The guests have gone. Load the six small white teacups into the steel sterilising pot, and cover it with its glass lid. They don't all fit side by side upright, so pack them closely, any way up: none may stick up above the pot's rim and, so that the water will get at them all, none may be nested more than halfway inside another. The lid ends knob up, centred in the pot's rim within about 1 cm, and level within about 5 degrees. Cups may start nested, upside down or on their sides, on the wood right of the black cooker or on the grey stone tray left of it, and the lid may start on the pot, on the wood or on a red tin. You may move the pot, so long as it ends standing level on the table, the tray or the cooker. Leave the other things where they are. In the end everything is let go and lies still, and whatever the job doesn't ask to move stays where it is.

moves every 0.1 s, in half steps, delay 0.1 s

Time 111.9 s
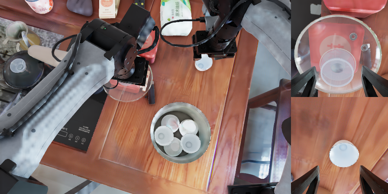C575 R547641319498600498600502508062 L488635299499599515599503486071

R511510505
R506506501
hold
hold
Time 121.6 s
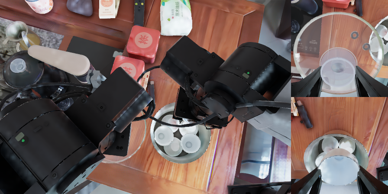C575 R529620272499600498598501482055 L483608258501599514599500490051

hold
hold
R500512500
R500526500
R498546501
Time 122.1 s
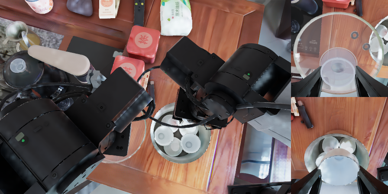C575 R530621272498600498598501482055 L483608258501599514599500490051

R496556505501500497500
R493546507
R490540510
R492538510
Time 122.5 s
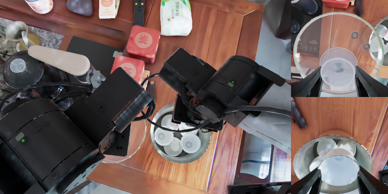C575 R530628271499600497598500482055 L483608258501599514599500490051

R494540509
R496536508
R496530508
R497528507
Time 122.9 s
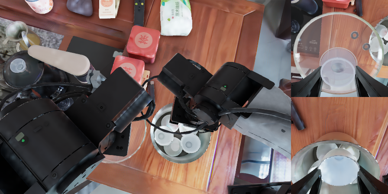C575 R529632271499600498598501481055 L483608258501599514599500490051

R497530507
R499530506
R499530506
R501526504
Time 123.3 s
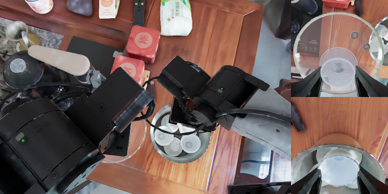C575 R529634271498600498598502481055 L483608258501599514599500490051

R501520504
R501518504
R501516502
R501516502
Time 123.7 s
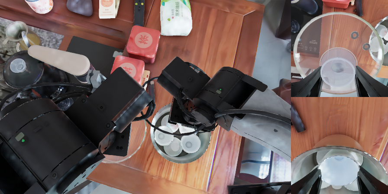C575 R529635272497600499598503481055 L483608258501599514599500490051

R503516501
R504516502
R504514502
R502508503
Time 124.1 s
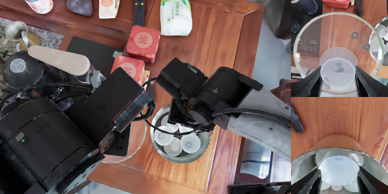C575 R529637271498600498598501482055 L483608258501599514599500490051

hold
hold
hold
hold
R500488500500500500514
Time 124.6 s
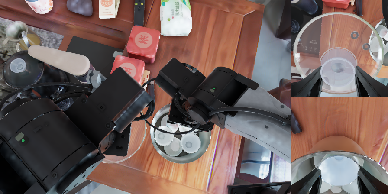C575 R529637272500600498598500482055 L483608258501599514599500490051

R500478500500500500508
R500460500
R501444502
R522432507502508503500
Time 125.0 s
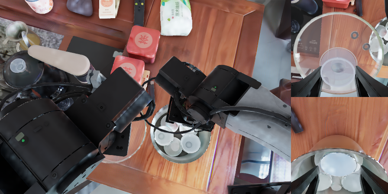C575 R529635272500600498598500482063 L483608258501599514599500490051

R546428510505514504500
R552434508504514502500
R563428514506520505500 L514500500
R569428518507522507500 L530502501500506500500
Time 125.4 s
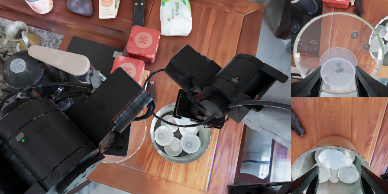C575 R533628274499600499597501476063 L483608258501599514599500490051

R574432519507526507500 L542502500500508500500
R577434520508528509500 L562506501500510500500
R576438518510528508500 L577506503500512500500
R576440518510528508500 L590506503500514500500
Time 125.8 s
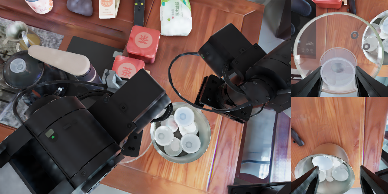C575 R545621278497600502593504463063 L489608259501599514599501484051

R553452510506520505500 L563506503500508500500
R548456510506518505500 L559508501500506500500
R548456510508520504500 L563508500501504502500
R558452513509524506500 L583508501501508502500
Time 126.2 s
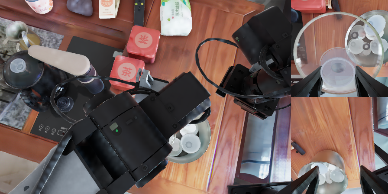C575 R554616281496600504587505452063 L501610259502599513597501477051

R550452512511520505500 L570512500501506502500
R540456509511516505500 L560518500501504502500
R529464504508512504500 L552518501
R527468503508512504500 L556516503503502501500
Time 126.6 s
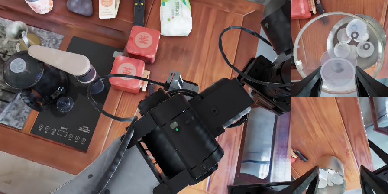C575 R562613284496600507582507443063 L513612260503599513596500472051

R525468505508510504500 L552516501
R521468502509508506500 L540516502
R513468501508506504500 L522510504
R507470500508504504500 L513512501502498503500
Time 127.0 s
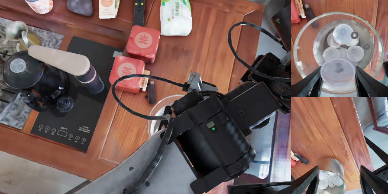C575 R565612285496600507579507439063 L522614260505599513595500470051

R503472498508502504500 L510514500
R503476498508502504500 L513516501
R503476498508502504500 L514518503
R503476498508502504500 L514518503502500503500
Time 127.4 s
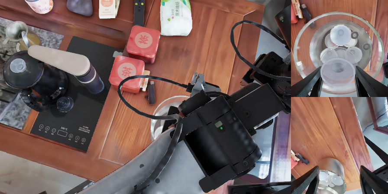C575 R565611285496600508579508439063 L524616260504599513595500470051

R503480498505502504500 L514518503
R502486499 L514516503
R500496500 L512512504
L509508503
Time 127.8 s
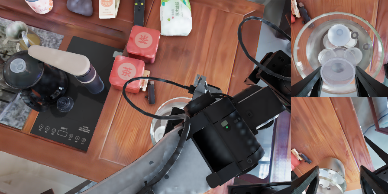C575 R566608285495599511578511439063 L525618260503599512595501469051

R497502499 L508506504
R496502501 L505506504
R497502499 L505506504
L505504504
L505506504
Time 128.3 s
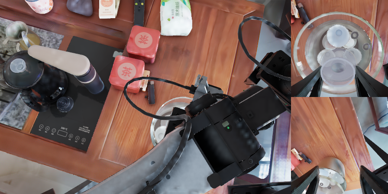C575 R566608285495599511578511439063 L525618260503599512595501469051

L502504503
hold
hold
hold
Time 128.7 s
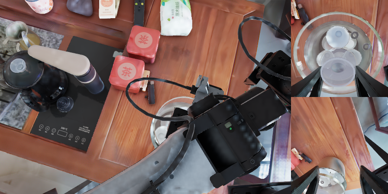C575 R566608285494599511578511439063 L526619260502599514595502470051

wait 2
L499500498498504501500
L499502496498508501500
L498506494497518502500
L497508492497526502500
L496512491494528502500
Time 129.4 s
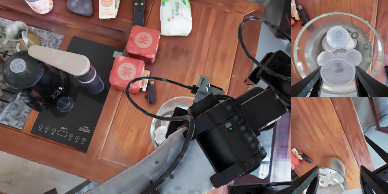C575 R566608285494599511578511439063 L526619260502599514594502467051

L495514489494528502500
L494518487493522500500
L495518489494516499500
L495516489496510498500
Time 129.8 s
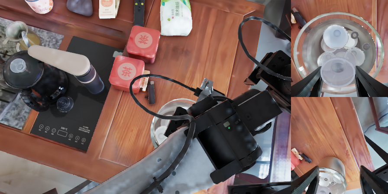C575 R566608285494599511578511439063 L525622260501599512590504457051

L496504491498506494500
L497500492498504494500
L498498494499504491500
L497496492499504491500
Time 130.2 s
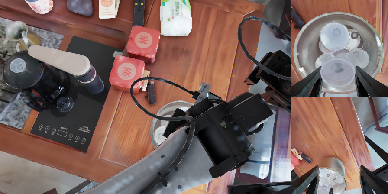C575 R566608285494599511578511439063 L525627259500599511589505456051

L494498492498504494500
L494496492497504495500
L494494492496504498500
L492494491496504498500
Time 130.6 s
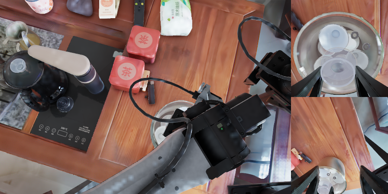C575 R566608285494599511578511439063 L526627260502599512589504456051

L492494491496504498500
L492494491
L493494490
L494494492
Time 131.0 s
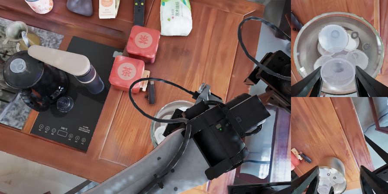C575 R566608285494599511578511439063 L525627259502599512589503455051

L495494493
L497494495
L498494497
L497496499
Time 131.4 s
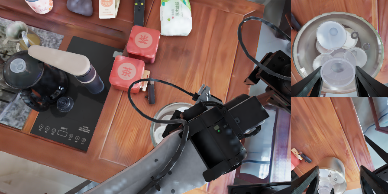C575 R566608285494599511578511439063 L525627258504599510588502453051

L498496501
hold
hold
hold
